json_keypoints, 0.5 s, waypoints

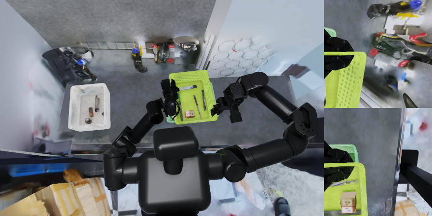R 298 -275 172, -11 22 -97, -6 97 23, 6. L 521 -36 174, 86 -9 -51, 5 -97 24, 6. Camera -7 31 1212, 32 0 -95, -4 -100 -1
{"right": {"points": [310.7, -301.5, 287.9, 298.7, -287.5, 168.6, 297.2, -262.2, 174.5]}, "left": {"points": [418.6, -25.8, 235.5, 521.9, -48.9, 177.6, 520.7, -23.5, 171.3]}}

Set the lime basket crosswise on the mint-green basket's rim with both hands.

{"right": {"points": [311.9, -298.3, 277.4, 299.9, -280.8, 158.9, 299.0, -261.4, 163.5]}, "left": {"points": [419.9, -24.9, 223.3, 523.1, -45.4, 164.9, 522.4, -26.0, 160.2]}}
